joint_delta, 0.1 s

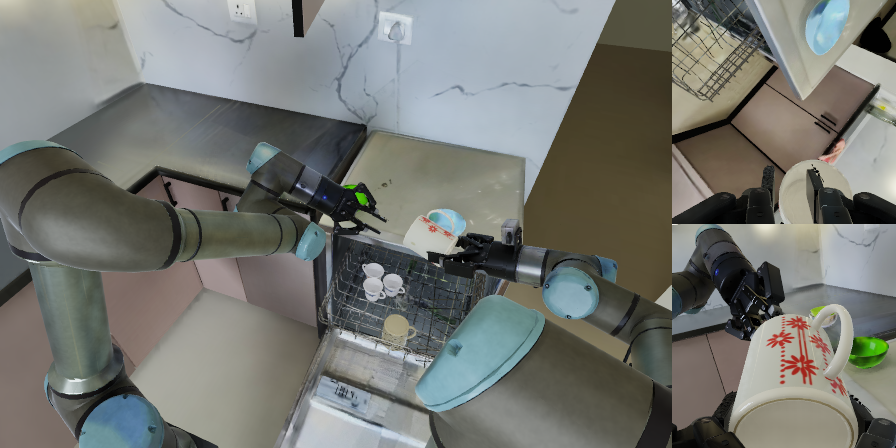R joints 69 -83 112 -93 -19 73, 550 -102 -436, 20 93 -29, 95 -26 -18, 77. L joints 72 -73 110 -169 -140 96, 569 43 -430, 18 -86 -48, 63 -27 72, 27. Camera -83 -106 199, 68 26 -69, 36 -93 0

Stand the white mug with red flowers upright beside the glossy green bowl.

R500500500500500500459 L481486532464449513499
